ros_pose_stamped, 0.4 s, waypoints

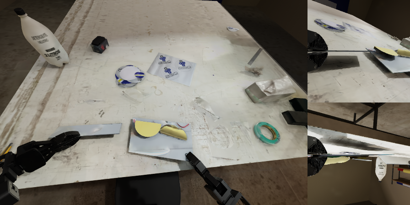R 181 -161 40, 83 56 -5, -1 10 100, 3. L 282 299 48, 57 -75 -34, -53 -2 -85, 3. Camera 161 15 520, 50 -8 -86, -6 -100 6
right_pose: {position: {x: 0.1812, y: -0.1605, z: 0.0401}, orientation: {x: 0.313, y: 0.654, z: 0.595, w: 0.348}}
right_gripper: {position: 0.0031}
left_pose: {position: {x: 0.2816, y: 0.2988, z: 0.0479}, orientation: {x: -0.427, y: 0.697, z: -0.573, w: 0.056}}
left_gripper: {position: 0.0031}

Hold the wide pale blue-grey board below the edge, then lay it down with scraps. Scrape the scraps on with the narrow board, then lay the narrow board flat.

right_pose: {position: {x: 0.1814, y: -0.1608, z: 0.0333}, orientation: {x: 0.312, y: 0.662, z: 0.590, w: 0.342}}
right_gripper: {position: 0.0000}
left_pose: {position: {x: 0.2799, y: 0.2986, z: 0.0394}, orientation: {x: -0.422, y: 0.697, z: -0.576, w: 0.063}}
left_gripper: {position: 0.0000}
